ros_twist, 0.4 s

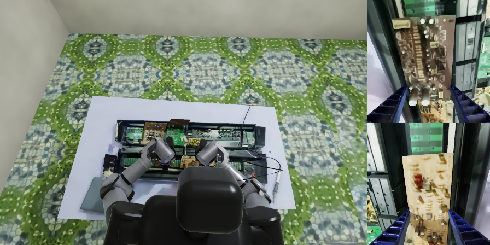R 356 -62 82, 8 1 -100, -100 0 -8, 62. L 355 135 113, 8 -1 -100, 99 -14 8, 69. Camera 8 31 1318, 45 2 -89, 4 -100 0

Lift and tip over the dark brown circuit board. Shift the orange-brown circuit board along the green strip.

right_twist: {linear: {x: -0.002, y: 0.015, z: -0.020}, angular: {x: 0.01, y: 0.00, z: 0.00}}
right_gripper: {position: 0.021}
left_twist: {linear: {x: 0.000, y: 0.000, z: 0.000}, angular: {x: 0.00, y: 0.00, z: 0.00}}
left_gripper: {position: 0.029}
